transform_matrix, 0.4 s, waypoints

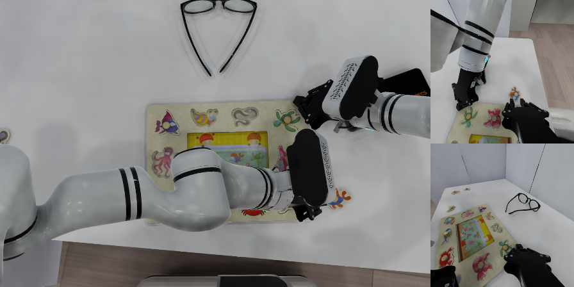R 422 -118 21, 33 57 -75, 87 -50 0, 0. L 250 -140 44, 6 -57 -82, -99 -11 0, 24. Camera 151 2 852, 23 4 -97, 1 -100 -4
right matrix: 0.373 0.867 0.329 0.422 0.654 -0.497 0.569 -0.118 0.658 0.003 -0.753 0.021; gripper: 0.000
left matrix: 0.095 -0.994 0.060 0.250 -0.817 -0.112 -0.566 -0.140 0.569 0.004 -0.822 0.044; gripper: 0.024

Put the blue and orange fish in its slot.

right matrix: 0.375 0.869 0.322 0.418 0.662 -0.494 0.563 -0.121 0.649 0.002 -0.761 0.017
left matrix: 0.092 -0.994 0.056 0.248 -0.816 -0.107 -0.569 -0.172 0.571 0.006 -0.821 0.023
